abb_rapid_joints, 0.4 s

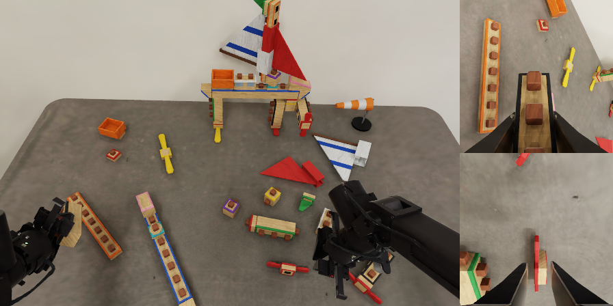R joints 18 84 55 -51 -13 118, 250 -180 69, 4 26 -96, -99 15 0, 20. L joints 12 44 38 -32 11 -51, 272 321 182, 78 -3 -62, 52 -53 68, 31. Camera 6 11 716, 65 0 -76, 2 -100 1
T_ROB_R: MoveAbsJ [18.5,84.4,55.4,-51.3,-13.1,117.6], vmax, fine, tool0;
T_ROB_R: g_MoveTo 19.6;
T_ROB_L: MoveAbsJ [11.8,44.0,38.3,-31.6,11.4,-51.5], vmax, fine, tool0;
T_ROB_L: g_MoveTo 31.3;

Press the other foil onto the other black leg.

T_ROB_R: MoveAbsJ [19.8,87.9,51.4,-43.4,-13.0,118.9], vmax, fine, tool0;
T_ROB_R: g_MoveTo 18.9;
T_ROB_L: g_MoveTo 0.3;
